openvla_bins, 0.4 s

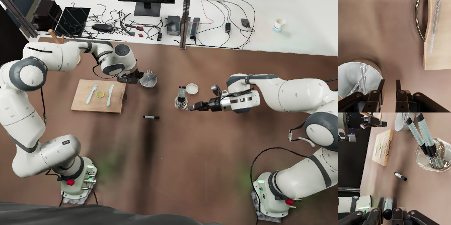R 127 -24 1120, -89 14 43, 45 19 87, 15. L -221 -223 1288, 1 23 97, -99 -13 4, 21. Camera 1168, 1 -43 -90

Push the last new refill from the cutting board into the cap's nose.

128 128 128 128 128 128 1 92 154 121 110 128 135 57
